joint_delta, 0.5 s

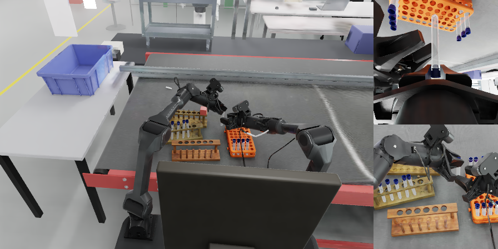R joints 17 91 -55 -67 -27 55, 412 -76 193, 67 66 -33, -69 72 3, 31. L joints -26 116 -113 -42 53 56, 428 -57 244, 29 -77 -57, 93 36 0, 14. Camera -548 135 927, 78 -2 -63, -2 -100 0

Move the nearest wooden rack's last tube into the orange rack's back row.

R517519469532514475472 L501498501498499504494
